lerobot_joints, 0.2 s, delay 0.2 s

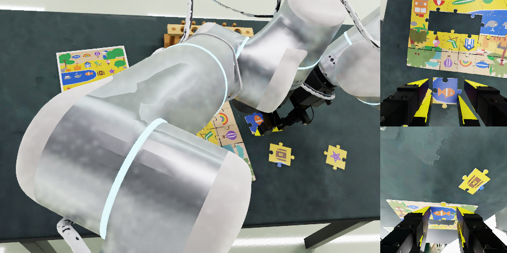R joints 36 -44 -28 103 13 41 84, 601 -135 71, -14 48 -86, -96 -27 1, 51. L joints -45 -77 37 75 3 36 -137, 593 -98 82, 0 -1 -100, 96 27 0, 64. Camera 145 206 850, 48 -16 -86, -7 -99 15
{"right_j1.pos": 36.4, "right_j2.pos": -44.3, "right_j3.pos": -27.5, "right_j4.pos": 102.5, "right_j5.pos": 12.6, "right_j6.pos": 41.4, "right_j7.pos": 83.9, "right_grip.pos": 60, "left_j1.pos": -45.3, "left_j2.pos": -77.1, "left_j3.pos": 36.8, "left_j4.pos": 74.9, "left_j5.pos": 3.0, "left_j6.pos": 35.9, "left_j7.pos": -136.8, "left_grip.pos": 76}

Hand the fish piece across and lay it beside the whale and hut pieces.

{"right_j1.pos": 36.4, "right_j2.pos": -44.3, "right_j3.pos": -27.5, "right_j4.pos": 102.5, "right_j5.pos": 12.6, "right_j6.pos": 41.4, "right_j7.pos": 83.9, "right_grip.pos": 53, "left_j1.pos": -44.5, "left_j2.pos": -77.6, "left_j3.pos": 36.4, "left_j4.pos": 75.5, "left_j5.pos": 2.9, "left_j6.pos": 37.4, "left_j7.pos": -136.7, "left_grip.pos": 75}
